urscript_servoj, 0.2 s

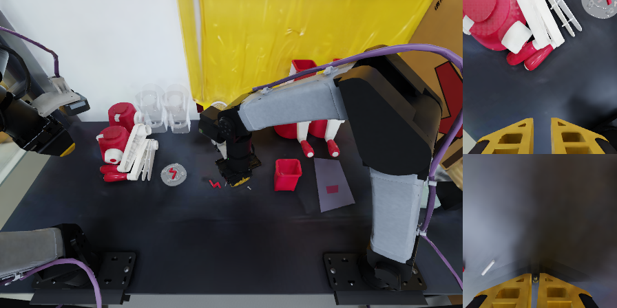R joints 52 117 80 -53 0 24, 227 -20 12, -1 -2 -100, 47 -88 1, 2. L joints 20 69 68 -81 12 54, 201 346 188, 20 -15 -97, -58 -82 1, 8. Camera -88 1 526, 63 -1 -78, 0 -100 1
servoj([0.9033, 2.0497, 1.3953, -0.9336, 0.0003, 0.4150]) # right
rq_move(251) # right
servoj([0.3515, 1.1979, 1.1798, -1.4155, 0.2118, 0.9507]) # left
rq_move(232) # left

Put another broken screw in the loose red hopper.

servoj([0.9019, 2.0366, 1.4464, -1.0037, -0.0021, 0.4055]) # right
rq_move(255) # right
rq_move(234) # left
